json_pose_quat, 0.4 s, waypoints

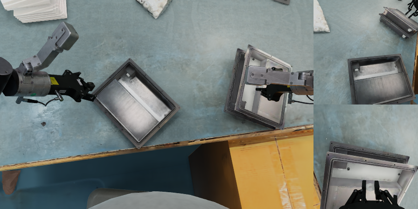R 499 -288 101, 30 30 -91, 95 1 31, 17. L 419 181 130, 33 -59 -73, -75 -64 17, 0. Camera 145 19 855, 32 -2 -95, 11 -99 6
{"right": {"position": [0.499, -0.288, 0.101], "rotation": [0.005, 0.670, 0.710, 0.216], "gripper": 0.017}, "left": {"position": [0.419, 0.181, 0.130], "rotation": [0.223, 0.859, -0.361, 0.288], "gripper": 0.000}}

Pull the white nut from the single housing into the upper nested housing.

{"right": {"position": [0.502, -0.286, 0.093], "rotation": [0.007, 0.670, 0.709, 0.219], "gripper": 0.000}}
